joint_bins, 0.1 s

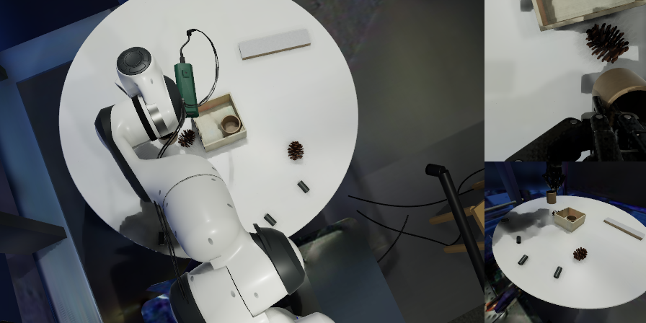R joints 10 23 -5 -99 4 120 -71, 650 60 130, 0 1 -100, -97 25 0, 8. Camera 203 19 1212, 23 -10 -97, -38 -92 0

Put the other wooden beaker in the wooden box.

125 129 127 129 128 127 124 0
